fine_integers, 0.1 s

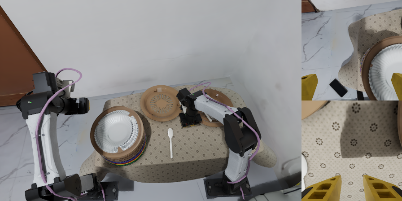R 305 -160 52, -3 -2 -100, 17 -99 2, 29. L 278 362 317, 50 2 -87, 2 -100 -1, 94. Camera -118 43 943, 55 0 -83, -3 -100 -1
30519,-15979,5202,31112,2671,-523,2862,27829,36164,31738,-30213,-323,-8082,9440

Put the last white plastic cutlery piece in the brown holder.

27930,-12524,6096,31376,1047,-23,3206,27819,36158,31745,-30214,-319,-8083,9440
